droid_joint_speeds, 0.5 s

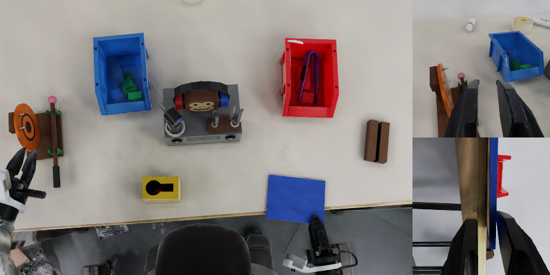R joints 31 -22 -11 10 -78 -29 -52, 140 -249 -2, 99 14 -2, 2 -2 100, 15. L joints 18 55 57 -17 -59 38 -31, 261 332 186, 95 -18 -25, -18 -98 2, 16. Camera 89 -1 922, 26 0 -97, -2 -100 0

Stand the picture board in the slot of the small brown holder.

[0.01, 0.00, 0.00, -0.03, 0.01, 0.00, 0.00, 1.00, 0.00, 0.00, 0.00, 0.00, 0.00, 0.00, 0.00, 0.79]
